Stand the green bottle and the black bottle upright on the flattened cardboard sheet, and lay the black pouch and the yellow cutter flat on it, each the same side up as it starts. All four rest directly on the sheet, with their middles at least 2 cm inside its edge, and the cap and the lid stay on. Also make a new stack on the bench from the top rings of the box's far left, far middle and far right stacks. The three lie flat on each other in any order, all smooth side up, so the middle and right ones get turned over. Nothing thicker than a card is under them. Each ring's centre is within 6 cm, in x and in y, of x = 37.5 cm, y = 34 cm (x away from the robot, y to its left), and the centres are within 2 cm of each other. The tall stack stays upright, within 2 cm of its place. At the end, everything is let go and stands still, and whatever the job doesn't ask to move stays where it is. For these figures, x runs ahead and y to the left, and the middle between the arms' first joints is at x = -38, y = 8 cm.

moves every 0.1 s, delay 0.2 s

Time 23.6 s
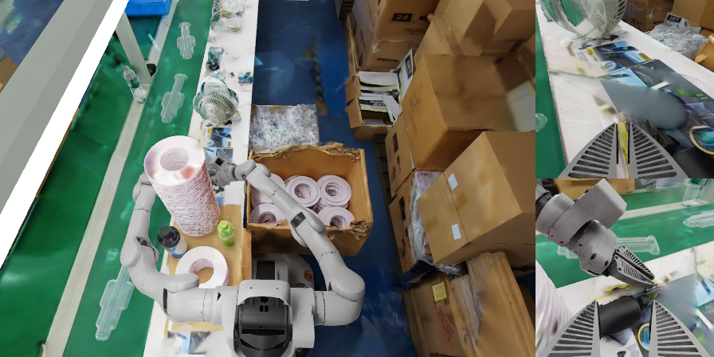C559 R429807440431565532542500591070e533758345 L412827466539564567587500450014e388748327

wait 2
R496509502499501500495
R493517503499502500495
R489524503500502499490
R487528502500502499490
R490527500499501500490
R494522500499500500490
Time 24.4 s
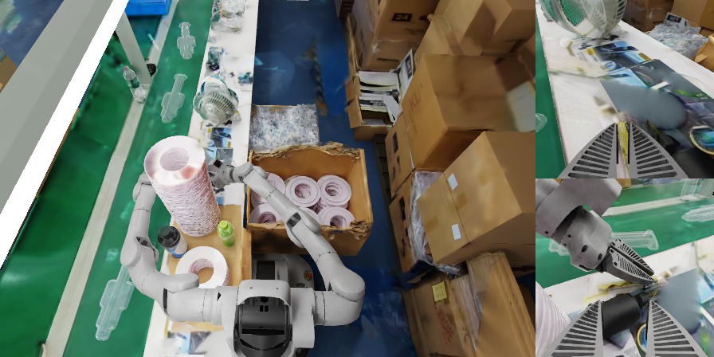C559 R426815442433566534545500589058e529757344 L412827466539564567587500450014e388748327

R497517499500500500490
R497512498500500500490
R499508498499500500493
R501505498
R502505498
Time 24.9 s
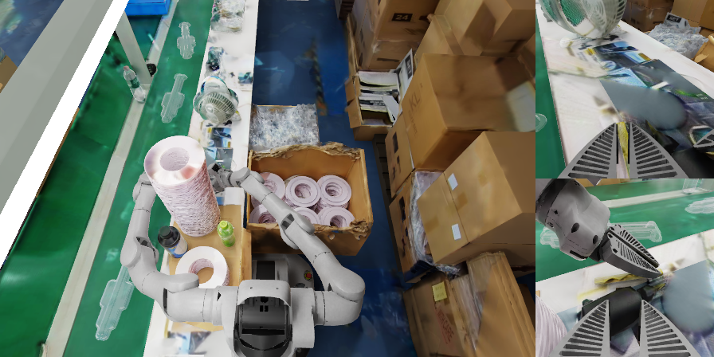C559 R424823443433565534545500589039e524755342 L412827466539564567587500450014e388748327

R502505497
R503505498e504502502
R503505498
R504504499
R504505499
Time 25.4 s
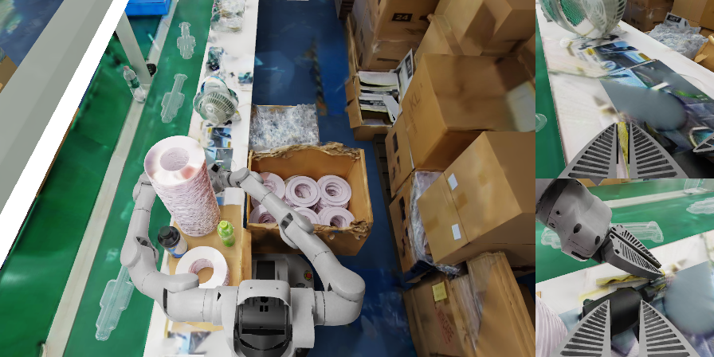C559 R423823442432565534545500589037e524755342 L412827466539564567587500450014e388747327

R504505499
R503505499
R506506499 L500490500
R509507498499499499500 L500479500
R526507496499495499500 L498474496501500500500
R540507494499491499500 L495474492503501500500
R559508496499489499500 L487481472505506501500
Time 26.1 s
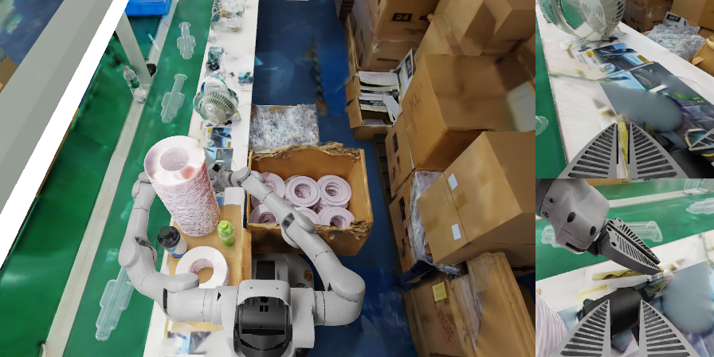C559 R425823442432565533543500590037e528756343 L412822465539564566586500450014e387746325

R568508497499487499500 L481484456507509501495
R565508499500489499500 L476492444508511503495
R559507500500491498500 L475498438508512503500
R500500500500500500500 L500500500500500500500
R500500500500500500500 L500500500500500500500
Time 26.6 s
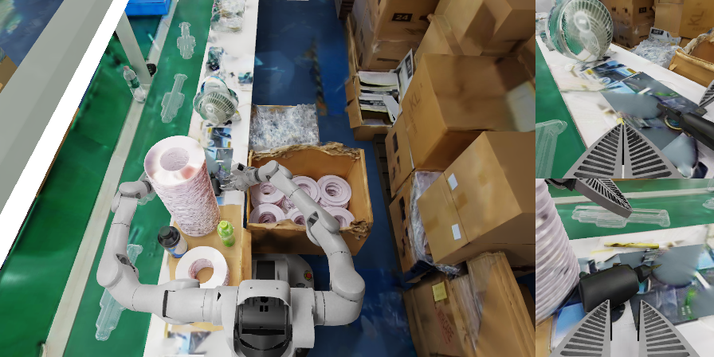C559 R451824438427566517523500597037e549762347 L404810449547555569579509439000e378741309

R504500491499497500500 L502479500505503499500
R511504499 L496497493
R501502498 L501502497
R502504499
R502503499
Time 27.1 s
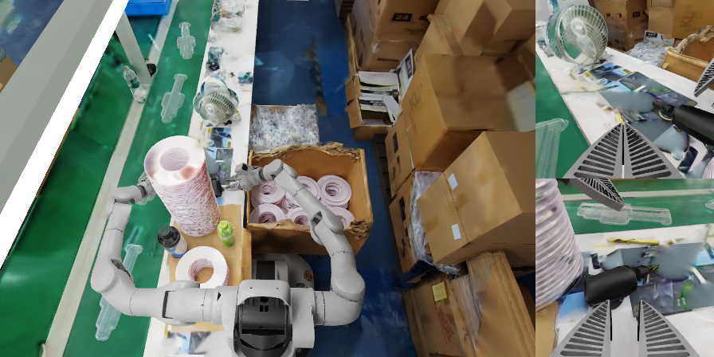C559 R453824438426566516521499598037e552762348 L402809446548554569578511438000e377739306

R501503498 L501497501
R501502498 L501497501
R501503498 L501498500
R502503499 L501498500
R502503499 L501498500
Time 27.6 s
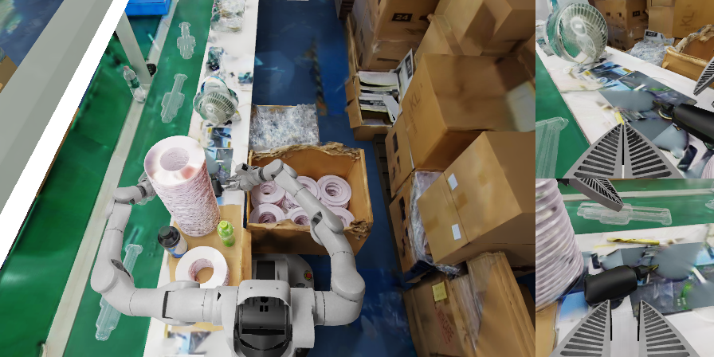C559 R453824438426566516521499598037e552762348 L402810446548554569578511438000e377739306

R501495499 L504505506498496499540
R501487499 L508512512495492499540
R492484496499502501500 L515521518491488498523
R482485493499505501500 L518525524489485497500
R472496488498507501500 L518523521492488497500
R465502484498507502500 L515519516495492497500
R473511485498505502500 L508516508498496498500
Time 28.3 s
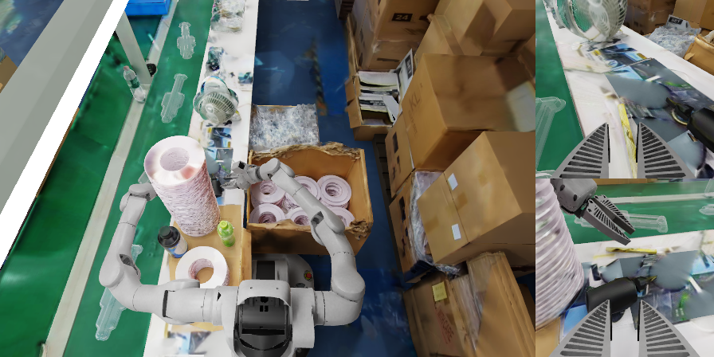C559 R449818437427566520526499597037e552763347 L406821453535563569588503453039e379744311

R484517489498503501500 L503513504
R494518494 L500508501
R498515496 L501503500
R499509498
R500507498
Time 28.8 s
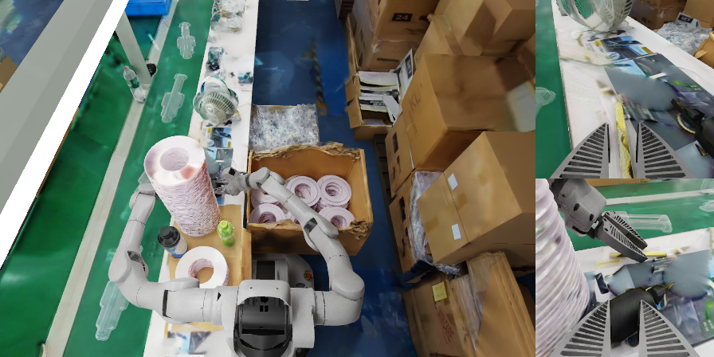C559 R440822434427564524532501595037e547767343 L409827456533564569591499458039e382748315

R501507497
R502507497
R502506497
R502506497
R502506497
R502506497
R502506497 L500501500
R502506497 L500501499
R502506497 L500501499500500500494
R502506497 L500501499500500500494
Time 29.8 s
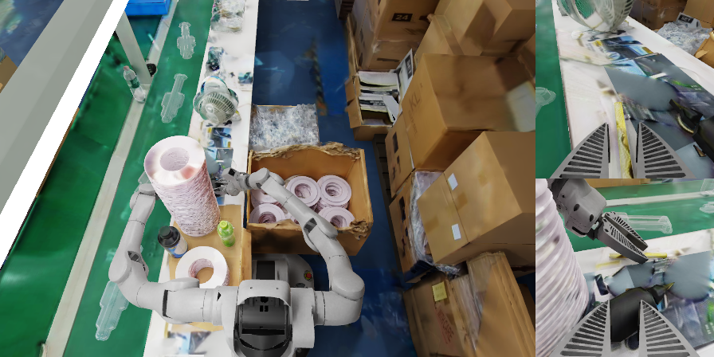C559 R439823434427564524532500595037e547767343 L409827456533564569591499458039e382748315

R502506497 L499501499499500500488
R502506497 L498501499499500500488
R502506497 L498501500500500500488
R502506497 L499501500500500500488
R502506497 L500500500500500500490
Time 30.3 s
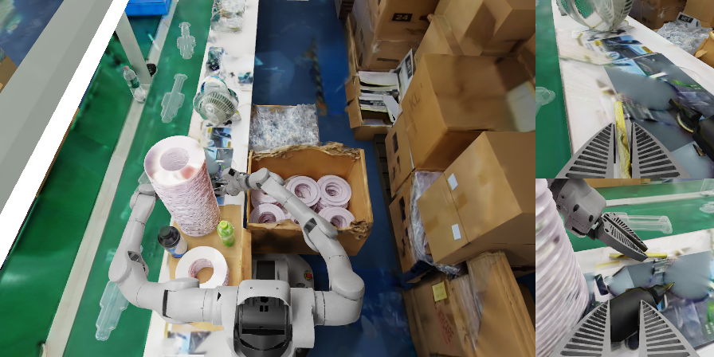C559 R439823434427564524532500595037e547767343 L409827456533564569591499458020e382748315

R502506497 L500501499500500500492
R502506497 L500501499500500500495
R502506497 L500501499499500500495
R502506497 L500500499499500500504
R502506497
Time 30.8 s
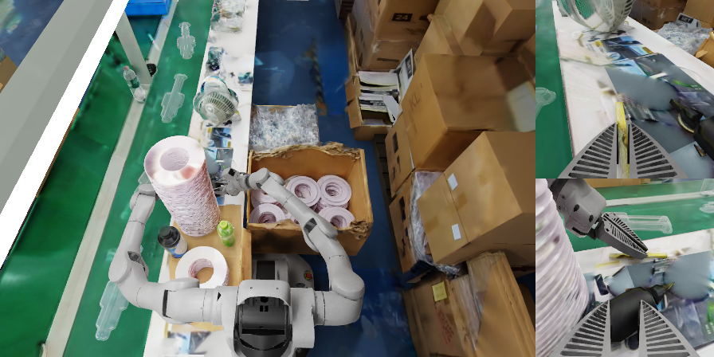C559 R439823434427564524532500595037e547767343 L409827456533564570591500458014e382748314

R502506497
R502506497
R502506497
R502506497
R502506497
R502506497
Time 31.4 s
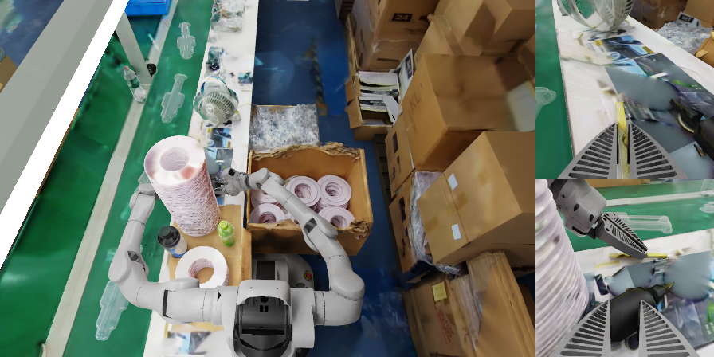C559 R439823434427564524532500595037e547767343 L409827456532564569591500458014e382748314

R507507498499498499500 L501494500
R511508499499497499500 L500486500
R526508502499493499500 L499478499
R539508505499490499500 L497472500502501499500
R539509509499492498500 L485475487505503498500
R530509508500495497500 L475478474507504497500
R518501505500498497500 L464489460508505497500
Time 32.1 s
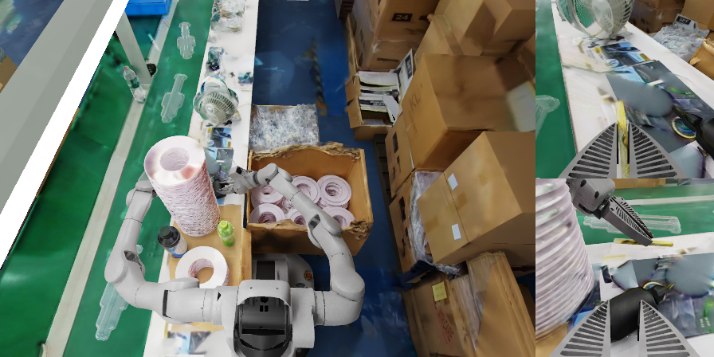C559 R446823434423563515520501598037e551764346 L408819454535563569590499456014e380745312

R511493503 L460496451508507496500
R506492501499504498500 L457504446508507497500
R502491499498507499500 L458504446508507497500e499511469
R501494498497513498508 L465506442506507498500e500514469
R501496498497518496508 L472507440506505499500
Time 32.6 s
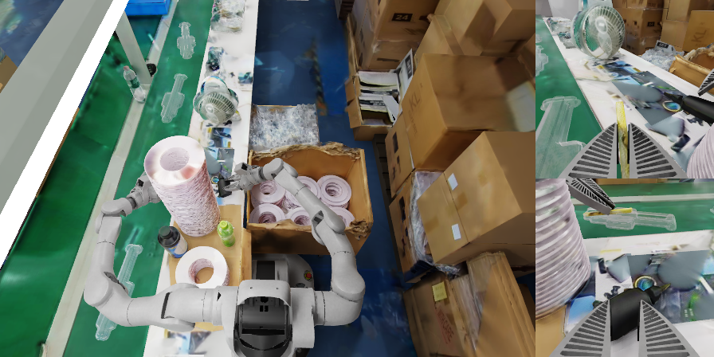C559 R452820436426565515519500598037e553762347 L390810435548548574584500446014e375739294

R499499495496521496519 L479508436504505501500
R498502494495523496516 L485510433502506503500
R495504490495522496522 L490511433501506505500
R492503488495521496516 L493511432500505506500
R491503488495518497522 L499511431499505506500e502483457
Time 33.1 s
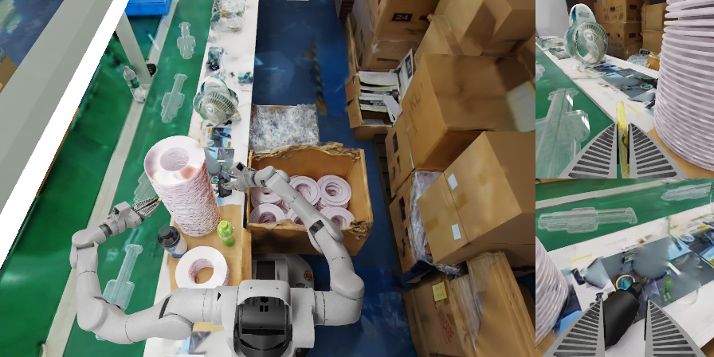C559 R454816439440570538554500584060e549769342 L378809405556542572577507437014e375741278

R491503487496514498516 L502512430498505507500e503480458
R493503490497509498514 L504511430497505507500
R496503493498507499508 L505511430497505508500
R501502498499505499500 L506509431498504509500
R499503495498503499500e496497501 L508508431498504509500e512472459
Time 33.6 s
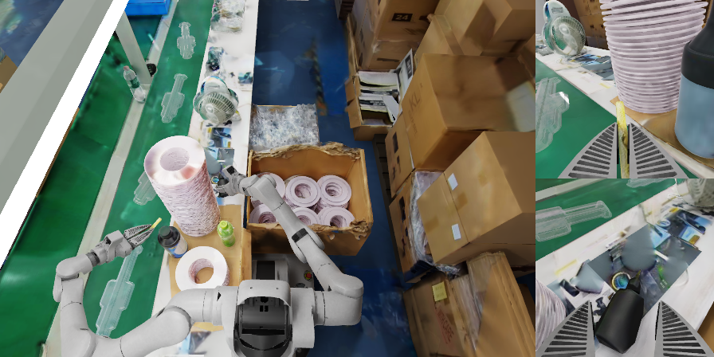C559 R452816437456575550575500566089e533770335 L377812373556549566570515430013e376733256

R500503496 L508507432497504508500e513467464
L509507432497504509500
R499501498 L510505434497504509500
R499501497e508499506 L512503435498504509500e522474466
R499501497e511498508 L514503437498505508500
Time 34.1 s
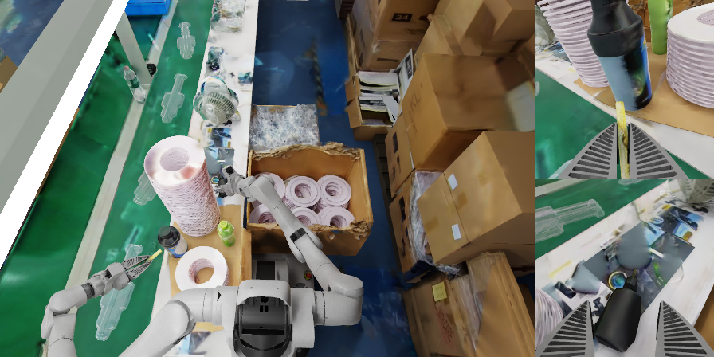C559 R452817437459576551578500562091e531769335 L382815339553560560560523423013e383722236

R505500505 L516502437497505507500
R503500503 L520501440497506506500
L525501441496506506500
Re510498506 L532500448495507503500e529486477
Re512498508 L538497456495507500500e525488482
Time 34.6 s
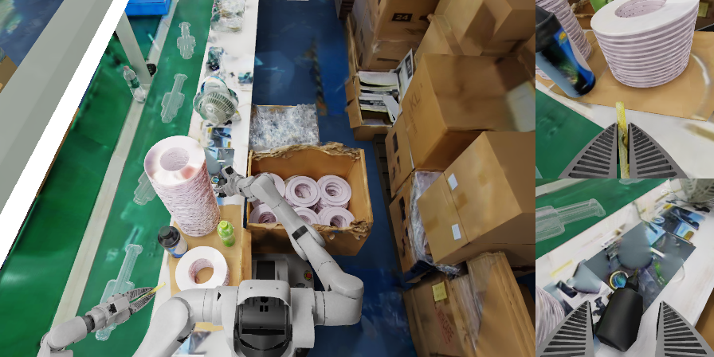C559 R452817437459576551578500563091e534769337 L391818307551570551549525416013e394711222

R505499506 L542497474495508496500
R502500502 L547497486494508493500
L553497497493508491500
Re511497507 L558498502493508489500
Re513497509 L550502503494507490500
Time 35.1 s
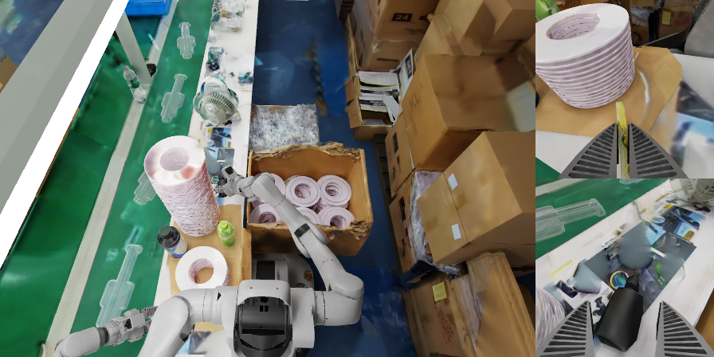C559 R452817437459576551578500563091e537768339 L413818292561571536538513409013e401706217

R506498507 L539506503495506492500
R503499503 L522512503497504495500e491517505
L509516503499502498500e494520503
Re509497506 L500515503
Re511496508 L498512503
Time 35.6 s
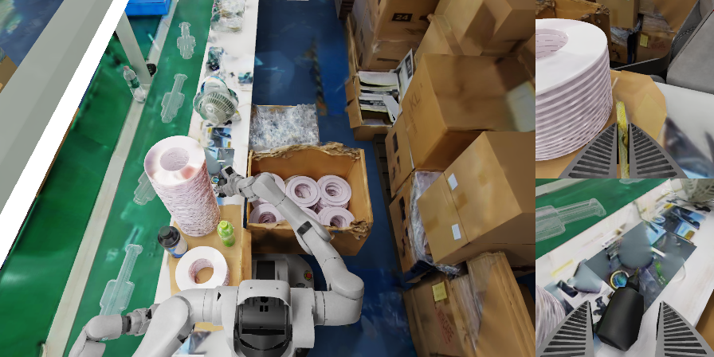C559 R452817436459576551578500563091e540767341 L433821291573564522530499405013e395708221

R505498506 L498508502
R502498504 L498504502
R500500500 L498502502501500501522
Re504498503 L498501502501500501522
Re504499503 L499500501501500500513
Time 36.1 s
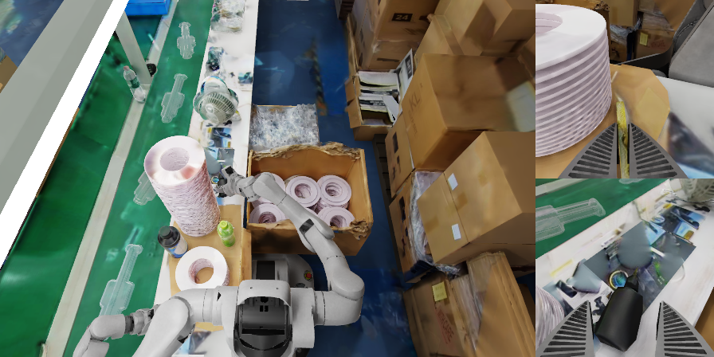C559 R452817437459576551578500563091e543766343 L433826292573564522530499405018e394712221

R502499503
L498499501e497497503
L499499502e497497503
hold
hold
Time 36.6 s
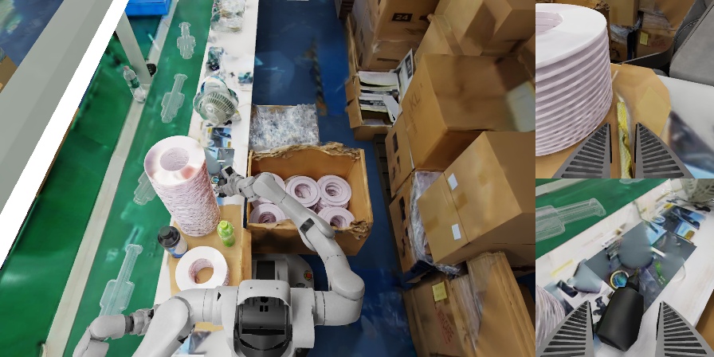C559 R451817436459576551578500563091e543766343 L433826292573564522530499405034e394712222

hold
L499490501
L498480500
L494473498
L491470495
Re509496506 L492477494
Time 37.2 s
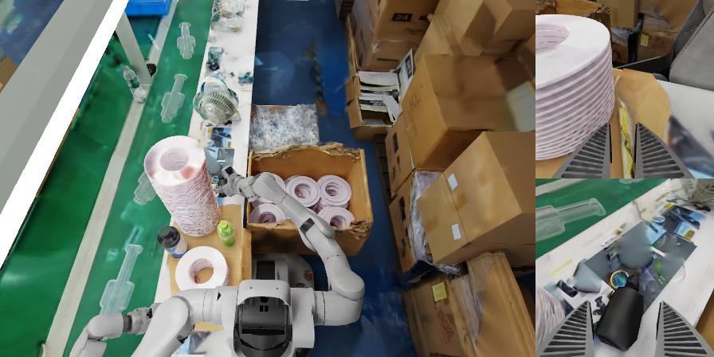C559 R452817436459576550578500563091e544765344 L432821293573564523530500405034e394709222

Re510495507 L494485495
R504496506 L496492498e505499496
R502498503 L498497499e504503496
L499499502
hold
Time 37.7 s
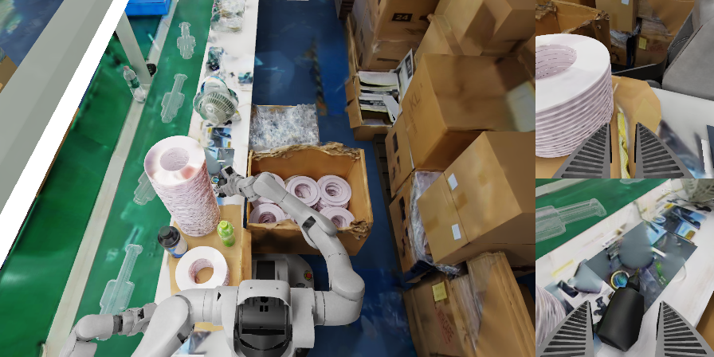C559 R451817436459576550578501563091e546764345 L429813291573564522530499405034e396702221

hold
L498499501
L498499501
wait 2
R497505503500504500500
R494511506500508500500
R491519503500507501500
R493523502500506501500
R496522499499503500500
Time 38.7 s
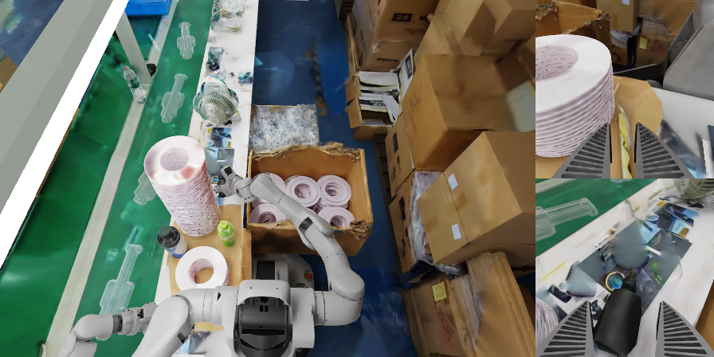C559 R451820439463576554582500557091e543765344 L429812291573564523530499405034e397702221

R497517498
R498508498500500500495
R498503498500500500495
R498501499500499500492
R498500499500499500492
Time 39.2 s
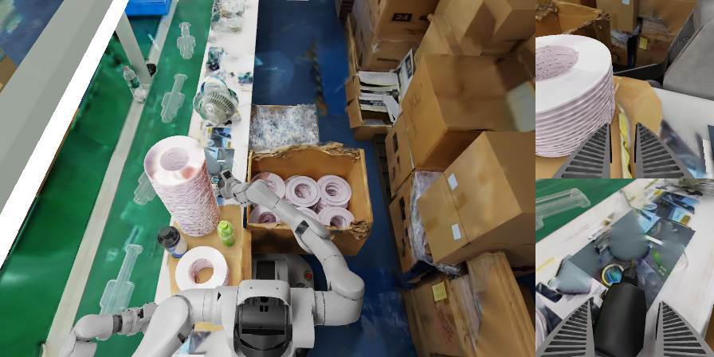C559 R450827439465576555584500554087e540767341 L429812291573564523530500405034e397702221

R499499500500500500492
R499499500500500500492
R499499500500500500492
R500499500500500500492
R500500500500500500492
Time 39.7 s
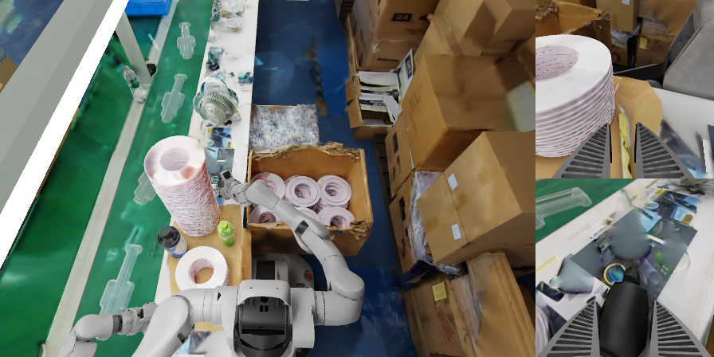C559 R449828439465576554584501554071e540767341 L429812291573564523530500405034e397702221

R500500500500500500492
R500499500500500500495
R500499500500500500495
R500500500500500500506
hold
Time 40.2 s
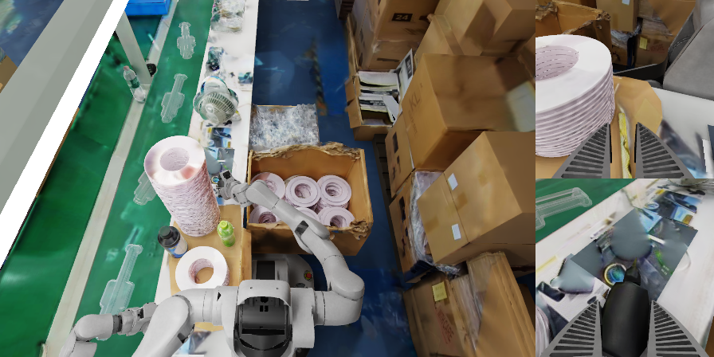C559 R449828439465576554584501554065e540767341 L429812291573564523530500405034e397702221

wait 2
R500490500
R500481500
R501482490500497500506
R504486482500495501506
R514496466498491501500
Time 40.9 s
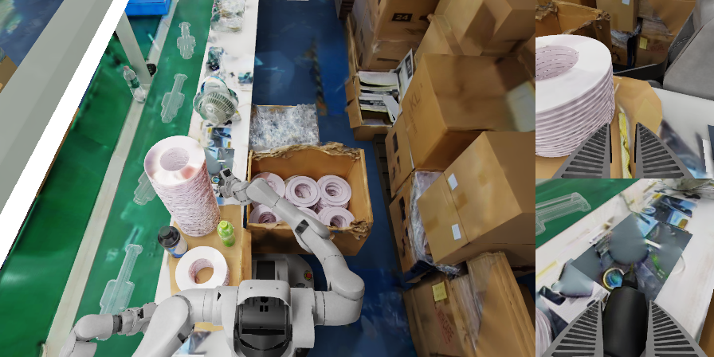C559 R450823439464576554584501554060e541767342 L429812291573564523530500405034e397702221

R521504451497488501506
R500500500500500500500
R500500500500500500506
R497493489500497501500
R504501491500498500506
